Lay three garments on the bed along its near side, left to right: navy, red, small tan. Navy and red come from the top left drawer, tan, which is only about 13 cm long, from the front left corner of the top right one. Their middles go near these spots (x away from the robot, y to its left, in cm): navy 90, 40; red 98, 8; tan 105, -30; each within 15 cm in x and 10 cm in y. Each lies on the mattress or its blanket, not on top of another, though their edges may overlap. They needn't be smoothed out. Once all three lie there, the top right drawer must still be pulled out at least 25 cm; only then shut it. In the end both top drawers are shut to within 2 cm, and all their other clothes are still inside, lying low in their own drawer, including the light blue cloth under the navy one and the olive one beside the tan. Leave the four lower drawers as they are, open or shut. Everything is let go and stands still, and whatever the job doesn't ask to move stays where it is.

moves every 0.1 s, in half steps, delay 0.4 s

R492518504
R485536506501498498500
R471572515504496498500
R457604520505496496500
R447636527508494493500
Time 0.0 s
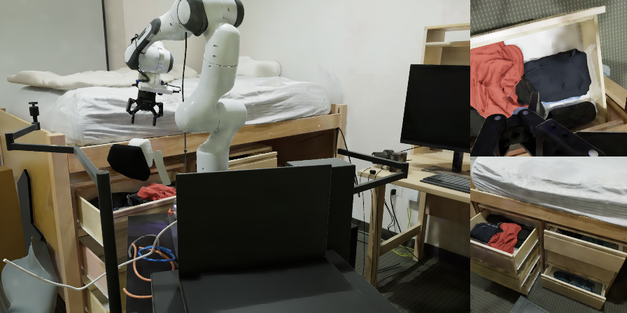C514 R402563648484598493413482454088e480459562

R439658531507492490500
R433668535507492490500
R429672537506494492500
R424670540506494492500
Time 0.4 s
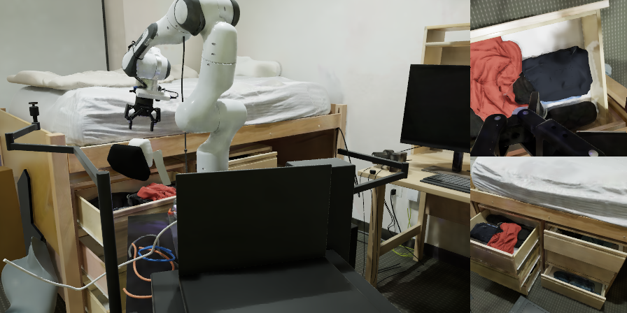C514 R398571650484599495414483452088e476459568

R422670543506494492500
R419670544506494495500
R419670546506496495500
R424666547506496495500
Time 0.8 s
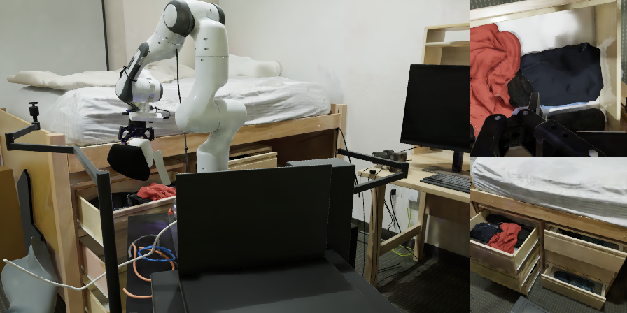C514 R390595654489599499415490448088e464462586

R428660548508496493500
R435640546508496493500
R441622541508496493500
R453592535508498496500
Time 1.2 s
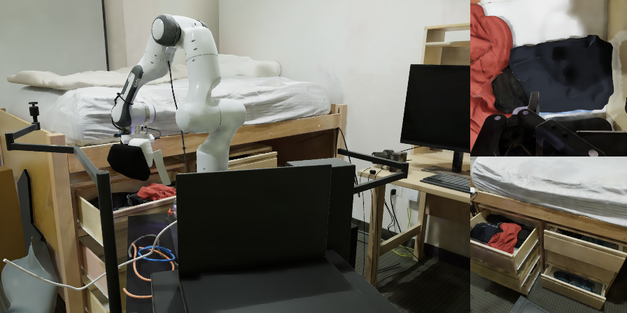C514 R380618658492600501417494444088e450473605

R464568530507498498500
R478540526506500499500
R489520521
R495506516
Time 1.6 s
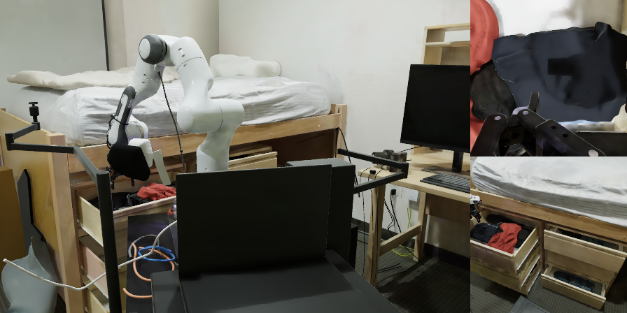C514 R372639662495600503419497442088e436487615

R500500513
R501498508
R502500504
hold
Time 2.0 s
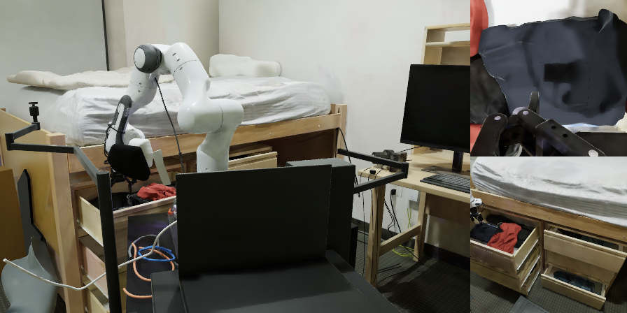C514 R368646664495600504419498441088e431494617

hold
hold
hold
hold
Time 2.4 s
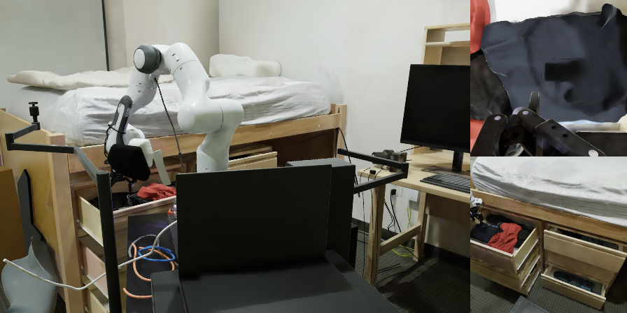C514 R368645665495600505419499442088e431494617

hold
R498524506
R494546511
R489572517
R486588522
R483586522
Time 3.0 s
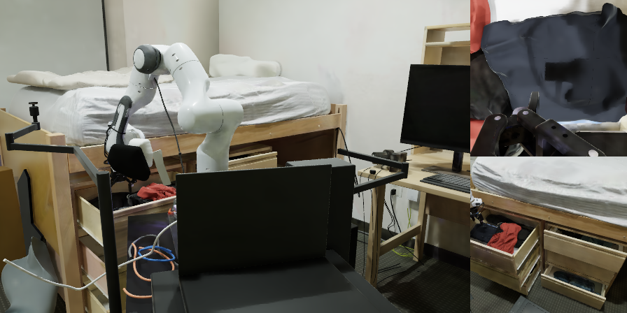C514 R368646665495600506419500442088e430495617

R483580519
R482566517
R483554515
R485544513
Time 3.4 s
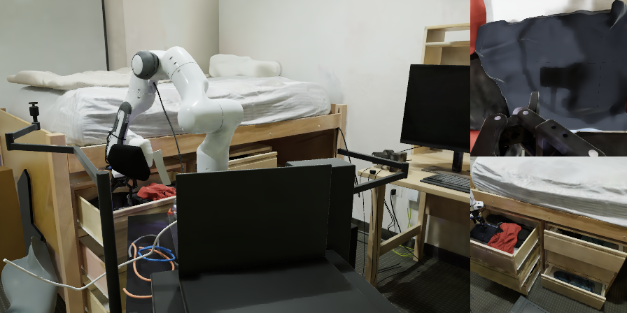C514 R368654666495600506418500442088e428500620

R489530511
R490524510
R491520508
R492520507
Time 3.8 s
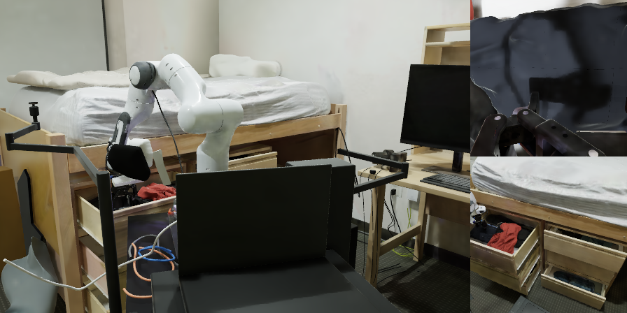C514 R367664668495600505418499442088e425509622

R494522505
R495522506
R495520506
R495514506
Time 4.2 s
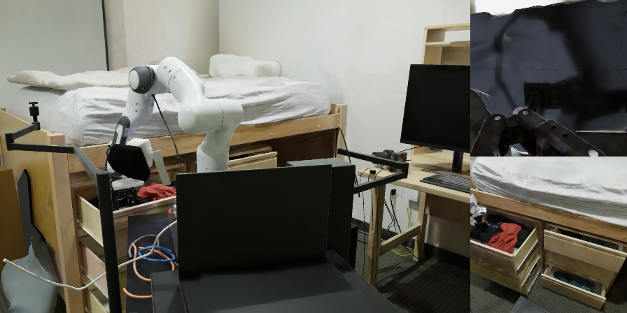C514 R366667669495600506418499442088e424512623

R494508505
R495504504500498500460
R496502505500498500460
R498502503500498500460
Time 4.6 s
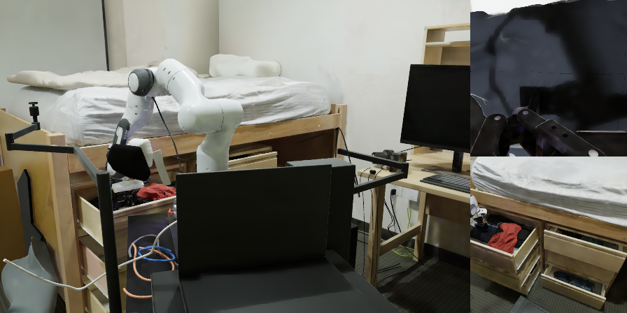C514 R366670669495600506418499442088e423515624

R500502503501498498460
R503504500500498497460
R504506498500498497460
R508510499497500498460
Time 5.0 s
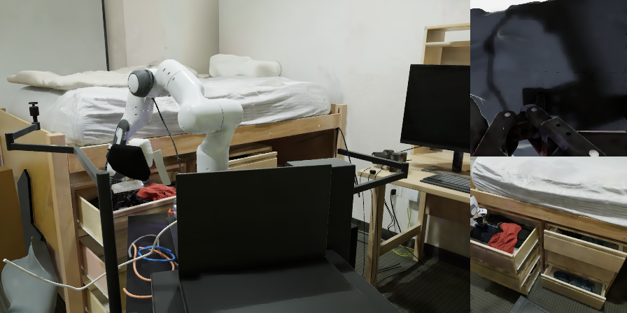C514 R365670669495600506418499442072e423515624

R508510499497500498460
R508510499497500498460
R508510499
R508510499
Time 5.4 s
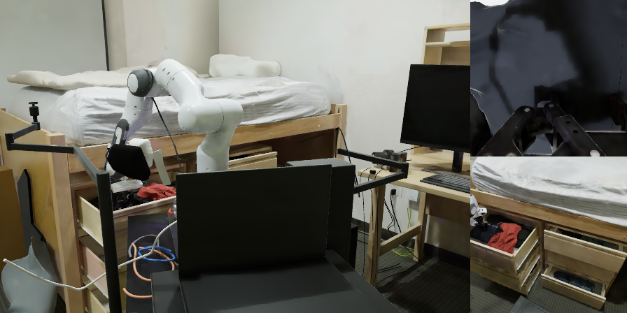C514 R364670670495600507419500442051e422515623

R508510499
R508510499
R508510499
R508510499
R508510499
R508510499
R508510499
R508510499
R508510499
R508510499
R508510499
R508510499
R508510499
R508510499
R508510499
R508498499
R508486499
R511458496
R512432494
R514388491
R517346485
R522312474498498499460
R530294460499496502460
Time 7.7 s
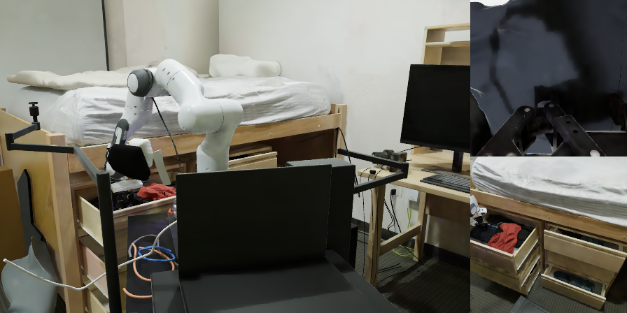C514 R364669670495600507419500442051e423514623

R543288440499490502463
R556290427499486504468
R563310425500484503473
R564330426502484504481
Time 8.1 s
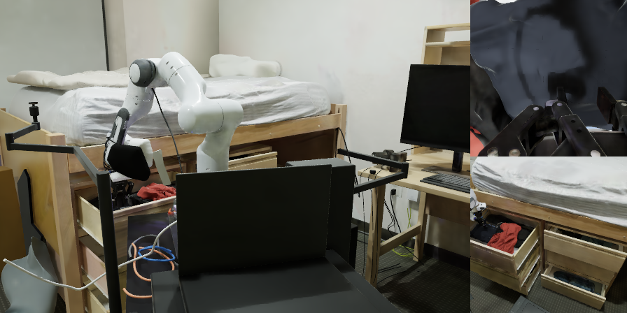C514 R365655671496600508419501442035e427503620

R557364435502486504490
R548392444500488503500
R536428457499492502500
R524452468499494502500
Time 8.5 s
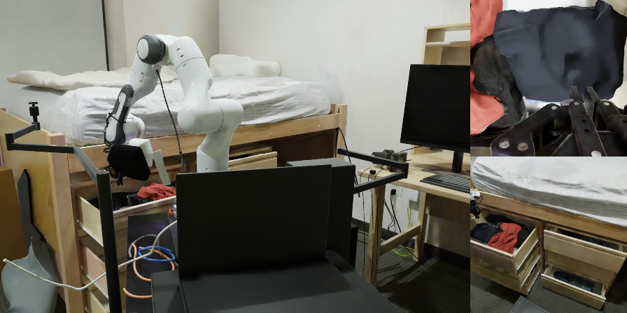C514 R368629666494599509422501438006e437484611

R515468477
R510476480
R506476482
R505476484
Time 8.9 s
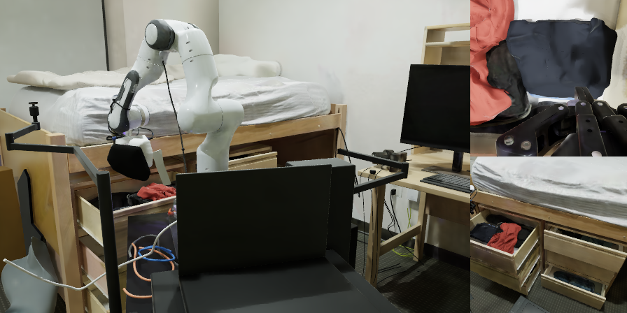C514 R374617661493599510424501435000e445474604

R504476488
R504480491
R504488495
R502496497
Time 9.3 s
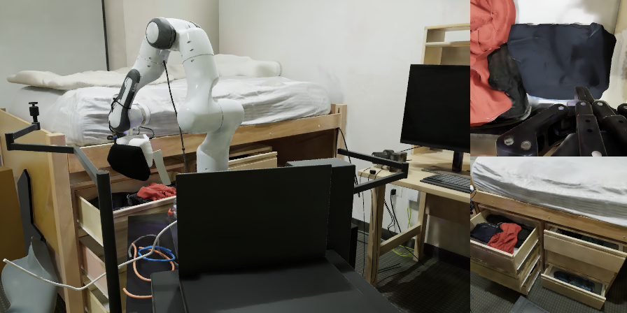C514 R375616660493599510425501434000e447472603

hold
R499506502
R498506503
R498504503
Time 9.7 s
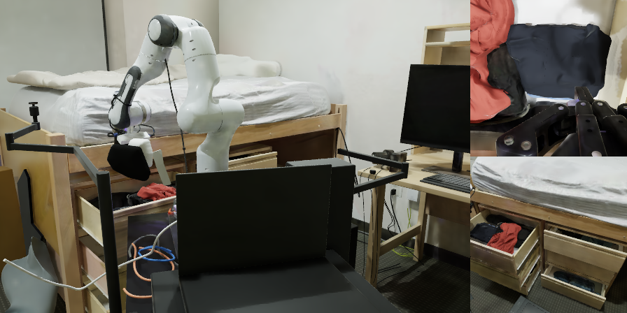C514 R375613658492599510426500433000e449471601

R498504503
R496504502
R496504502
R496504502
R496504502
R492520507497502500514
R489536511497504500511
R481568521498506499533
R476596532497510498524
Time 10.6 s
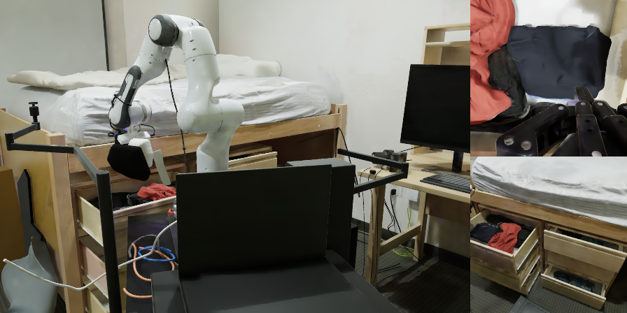C514 R376613658492599510426500433000e449471601

R468622541498514499540
R461638548498516499540
R459632547500516500540
R460620542501514498540
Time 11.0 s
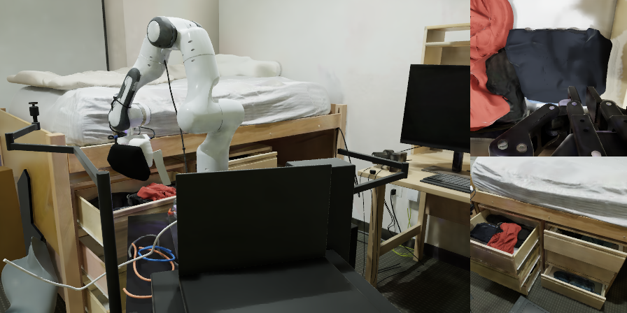C514 R376617658493599507425500434019e446473603

R464592538503512500540
R469568531504510501531
R473538525506508502522
R481518518506506502514
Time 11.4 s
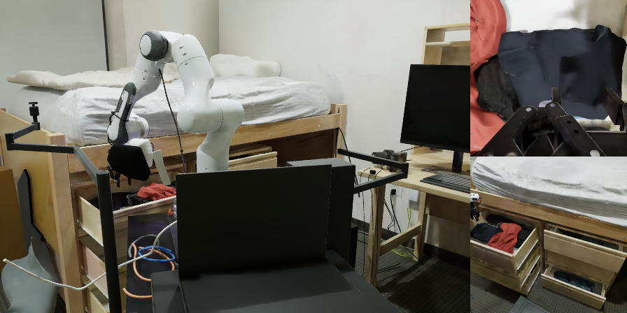C514 R373635662495600504421499439053e438484613

R486506515506506502505
R490500510506504502500
R491500508506504502500
R494502508504504501500
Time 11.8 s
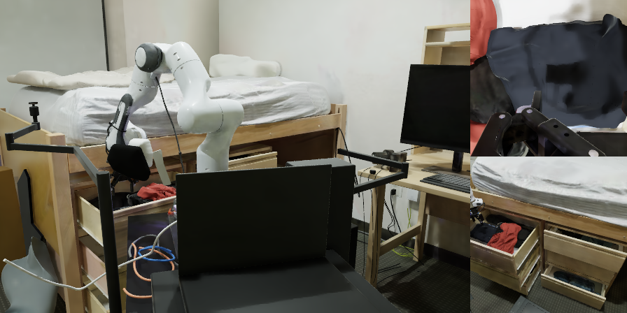C514 R370645665496600503419499441086e432493618

R495502506504504501500
R496502505
R498502503
hold
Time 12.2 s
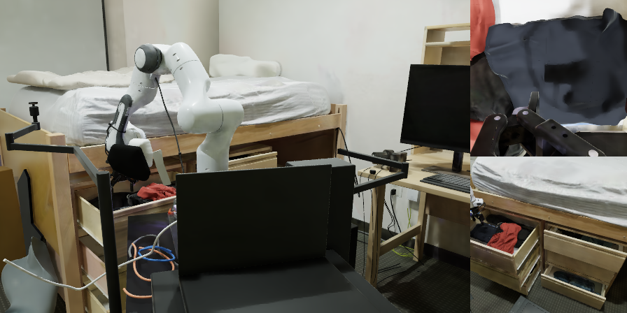C514 R369645666496600504419499442089e432494618

hold
hold
hold
hold
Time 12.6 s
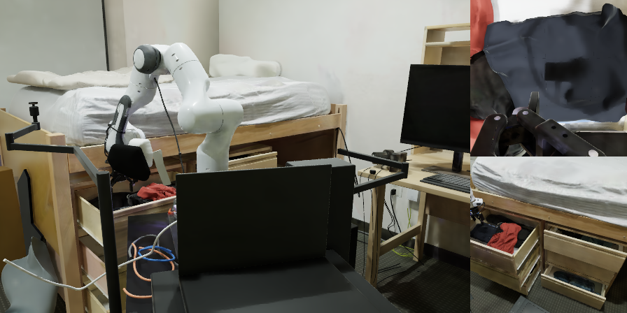C514 R369645667495600506418499443089e431494617

hold
R499518504
R497534508
R492562514
R487584517
R488576516
R485576516
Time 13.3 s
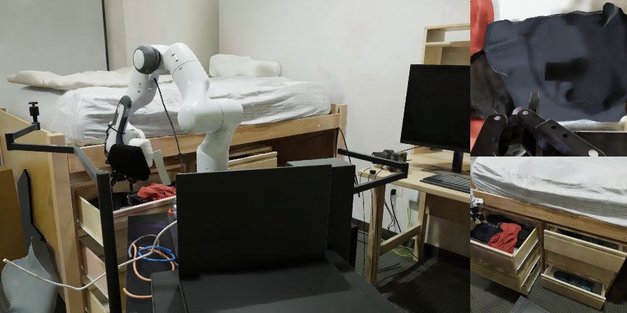C514 R369646667496600506418500443089e430495617

R486570515
R487554513
R489548511
R490542510
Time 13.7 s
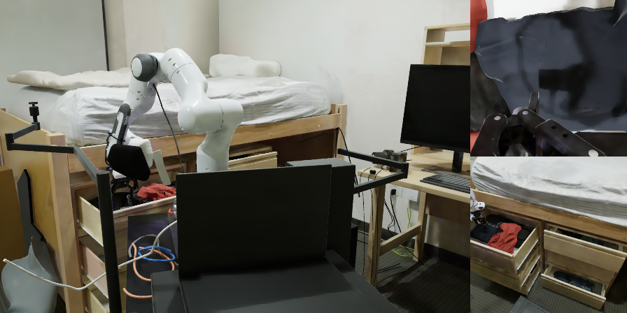C514 R368656668496600505418500443089e427502620

R491536508
R492532507
R494524505
R495522504
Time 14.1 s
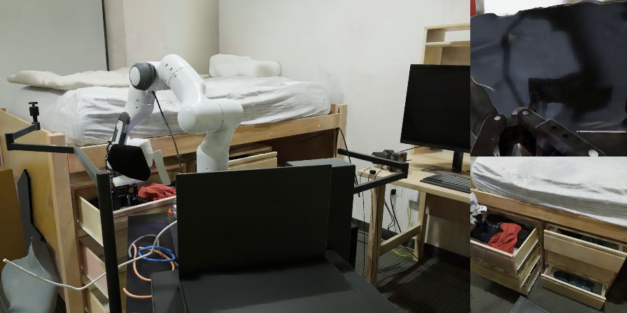C514 R367664670496600505418499443089e425509623

R498520503
R498520503
R498520503
R498516503
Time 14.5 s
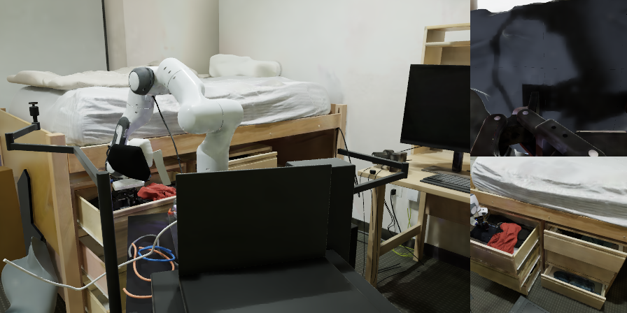C514 R367668670495600505418499443089e424514624

R498512503
R499506502
R499506502501498498460
R499506502501498498460
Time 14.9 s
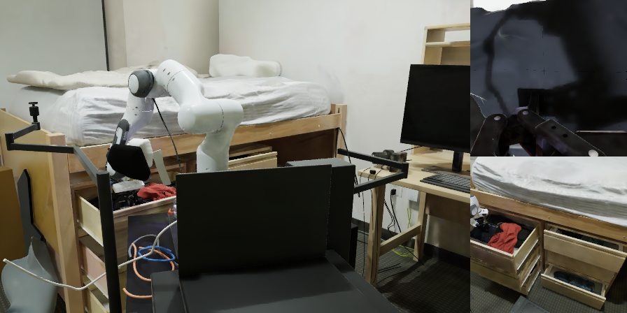C514 R366671671495600505418499443089e423516624

R499506502501498498460
R507510500501500498460
R511514499500500497460
R511516496498500499460
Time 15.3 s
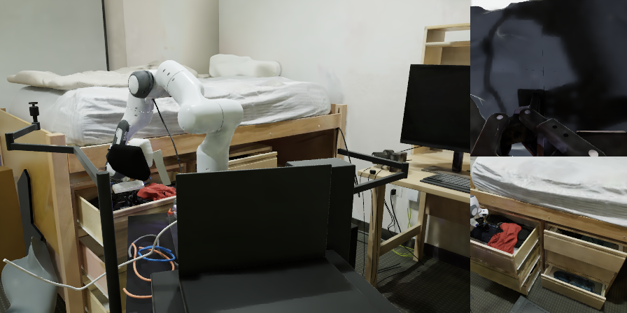C514 R366671671495600506418499443081e423516624

R510516493498500499460
R510516493498500499460
R510516493498500499460
R510518493
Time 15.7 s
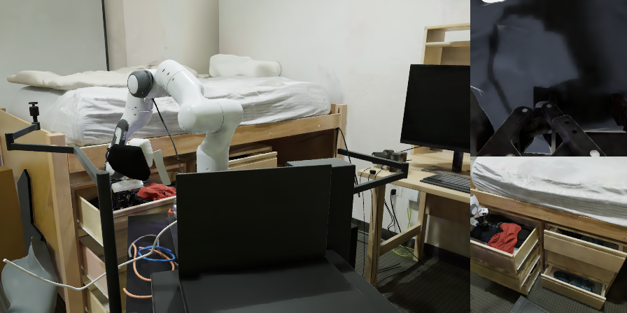C514 R365670672495600507418500443054e422516624

R510516493
R510516493
R510516493
R510516493
R510516493
R510516493
R510518493
R510518493
R510516493
R510518493
R510518493
R510516493
R510518493
R510518493
R510518493
R510518493
R509512494
R506506495
R505500496
R504494498
R501482498
R501468498
R502454497
R506440495
R509430492
R513424487495500496490
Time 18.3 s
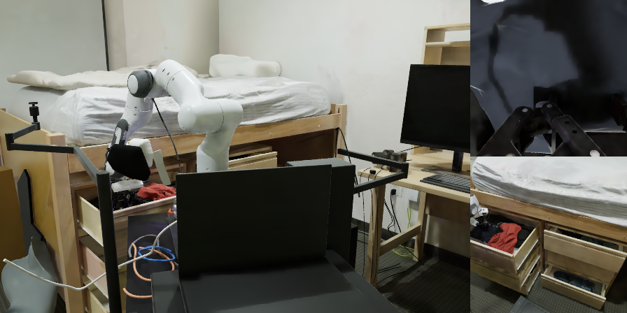C514 R365670672495600507418500443054e422516624

R518436483494500495490
R520452480494500495490
R520466477494500495490
R520476477494500495490
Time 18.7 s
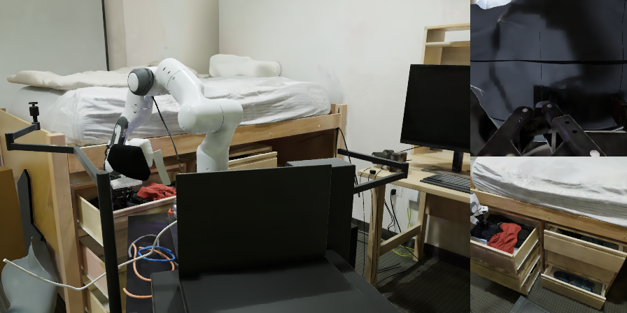C514 R363665674494599508418499443054e423513623

R519478479495500496490
R517478481495500496490
R513478483
R508482486
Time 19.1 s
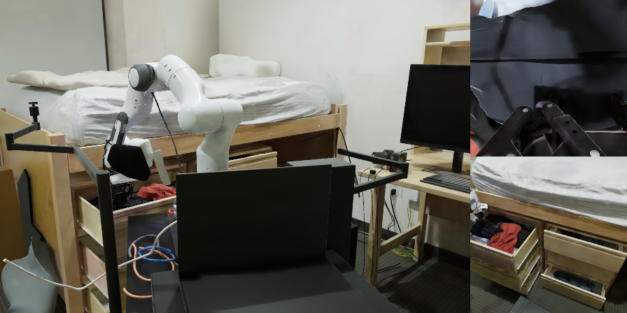C514 R363661674494599508418500443054e424510622

R504488491
R501494496
R499502502
R498504503
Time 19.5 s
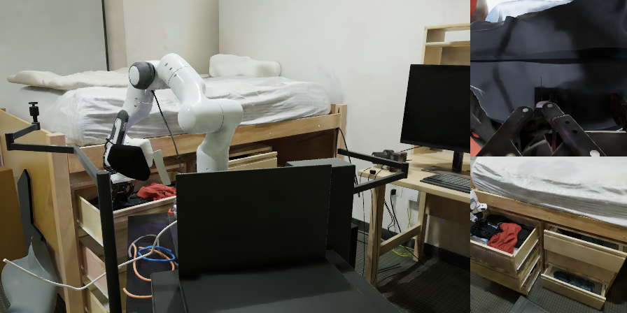C514 R365660672496600507418501443053e425508622

R495506504
R495506504
R495506504
R495506504
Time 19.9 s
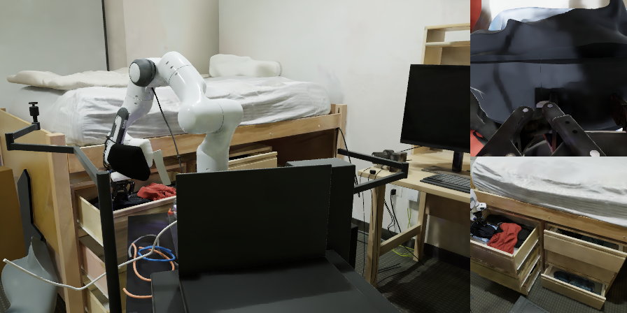C514 R366658671496600506418501443053e425505621

R496506505
R496506505
R496506505
R495506504
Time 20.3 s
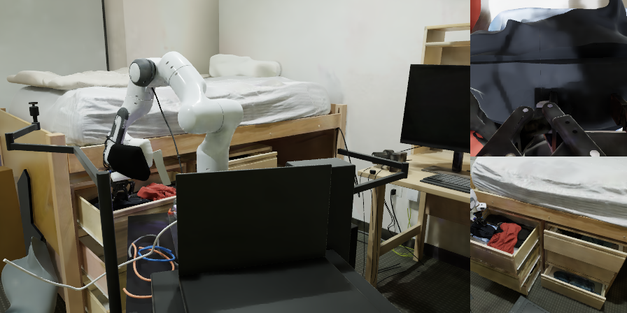C514 R366658671496600506418500443053e425505621

R495504504
R495504504
R496504502
R499504502
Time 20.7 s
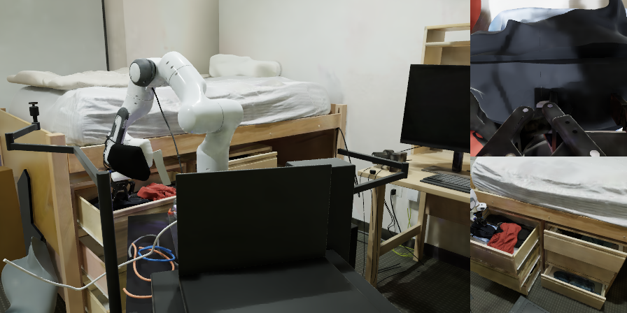C514 R366658671496600506418500443053e425505621

hold
hold
hold
hold
